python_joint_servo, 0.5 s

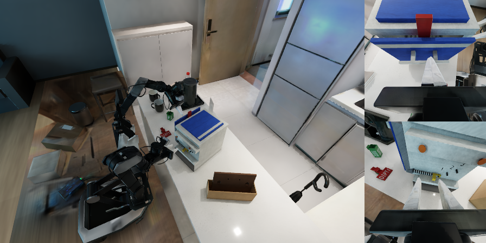R joints 27 82 -5 -59 -2 -8, 282 -203 180, 85 40 -35, 46 -88 12, 40. L joints -30 125 -117 32 -36 28, 422 7 250, 24 -81 -54, -95 -30 3, 0. Camera 87 -825 1055, 27 66 -70, 93 -38 0
right.servo_j([0.479, 1.426, -0.095, -1.031, -0.043, -0.144])
right.gripper.move(0.040)
left.servo_j([-0.524, 2.184, -2.045, 0.559, -0.628, 0.487])
left.gripper.move(0.000)

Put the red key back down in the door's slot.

right.servo_j([0.461, 1.526, -0.119, -1.050, -0.091, -0.041])
left.servo_j([-0.520, 2.228, -2.132, 0.619, -0.587, 0.510])
